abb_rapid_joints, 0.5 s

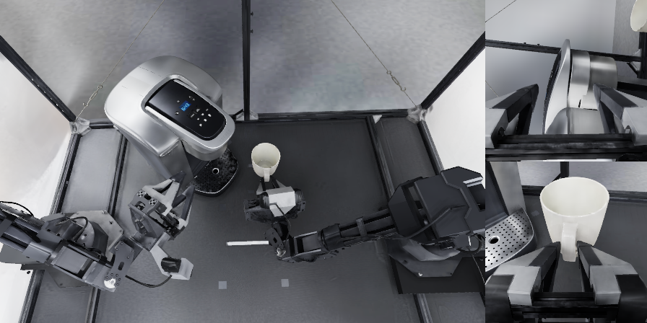R joints 8 27 20 -79 78 135, 148 -45 127, 94 13 -31, 14 -99 0, 16. L joints -27 -15 49 -85 -83 138, 73 138 298, 82 -57 -1, -9 -11 -99, 59. Camera -143 18 841, 44 0 -90, -3 -100 -2
T_ROB_R: MoveAbsJ [7.5,26.5,19.5,-78.6,77.5,135.0], vmax, fine, tool0;
T_ROB_R: g_MoveTo 16.1;
T_ROB_L: MoveAbsJ [-27.1,-15.0,49.0,-85.2,-83.4,138.0], vmax, fine, tool0;
T_ROB_L: g_MoveTo 58.9;

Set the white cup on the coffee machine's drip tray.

T_ROB_R: MoveAbsJ [3.9,31.5,11.6,-87.7,67.4,130.0], vmax, fine, tool0;
T_ROB_R: g_MoveTo 0.0;
T_ROB_L: g_MoveTo 59.7;
